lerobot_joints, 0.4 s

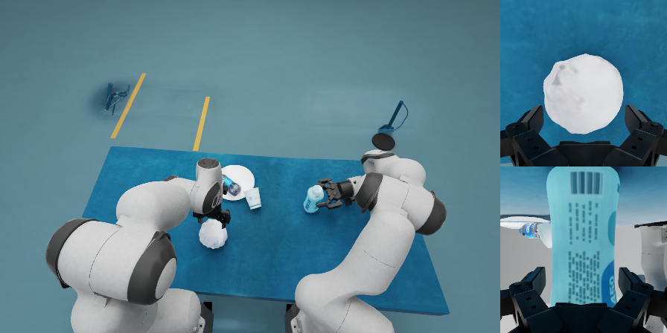R joints -31 46 2 -102 49 78 -20, 474 -289 99, -18 97 -15, -98 -18 1, 75. L joints 1 -6 -18 -153 -3 133 -48, 336 147 116, -24 6 -97, -19 -98 -1, 85. Camera -84 -15 1134, 57 1 -82, 1 -100 -1
{"right_j1.pos": -31.4, "right_j2.pos": 45.8, "right_j3.pos": 1.6, "right_j4.pos": -102.2, "right_j5.pos": 49.3, "right_j6.pos": 78.4, "right_j7.pos": -19.7, "right_grip.pos": 89, "left_j1.pos": 0.8, "left_j2.pos": -5.8, "left_j3.pos": -17.9, "left_j4.pos": -152.6, "left_j5.pos": -3.2, "left_j6.pos": 132.5, "left_j7.pos": -48.3, "left_grip.pos": 100}

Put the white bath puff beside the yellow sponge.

{"right_j1.pos": -31.9, "right_j2.pos": 46.3, "right_j3.pos": 1.2, "right_j4.pos": -100.9, "right_j5.pos": 48.7, "right_j6.pos": 77.7, "right_j7.pos": -19.7, "right_grip.pos": 100, "left_j1.pos": 1.1, "left_j2.pos": -1.0, "left_j3.pos": -18.1, "left_j4.pos": -154.5, "left_j5.pos": -0.8, "left_j6.pos": 139.4, "left_j7.pos": -50.3, "left_grip.pos": 100}
